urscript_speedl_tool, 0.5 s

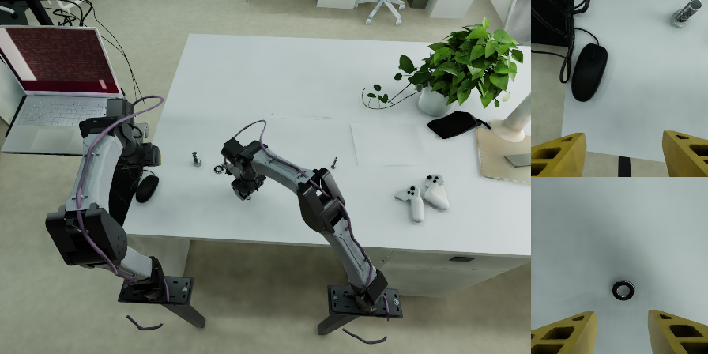R -54 886 523, -9 99 9, 70 -1 71, 33. L -354 711 519, -4 94 33, 99 0 12, 50. Camera 935, 1 83 55, 100 -1 0

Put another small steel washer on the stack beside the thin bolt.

speedl(in_tool([0.000, 0.000, 0.001, 0.00, -0.01, 0.00]), a=5) # right
rq_move(163) # right
speedl(in_tool([0.000, 0.000, 0.000, 0.00, 0.00, 0.00]), a=5) # left
rq_move(118) # left
